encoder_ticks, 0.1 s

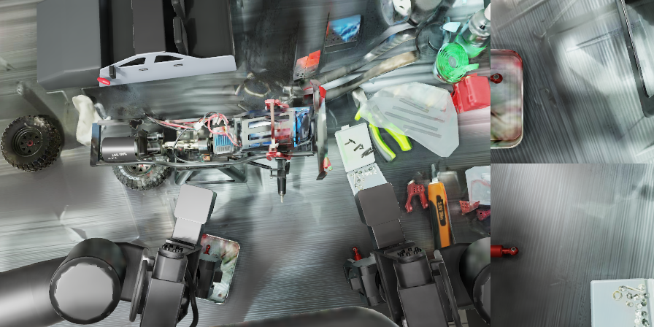R joints 30 -34 11 -138 -91 67 -69, 157 -159 48, 20 11 -97, 17 -98 -7, 32. L joints -33 52 -85 -128 103 27 70, 191 94 21, 18 -11 -98, -35 -94 4, 19. Camera 144 -24 852, 24 4 -97, -10 -99 -7
2387,1662,2168,474,1012,2808,1259,32,1677,2645,1081,591,3225,2354,2847,19

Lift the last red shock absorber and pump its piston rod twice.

2364,1671,2183,496,991,2815,1228,32,1677,2645,1081,591,3225,2354,2847,19
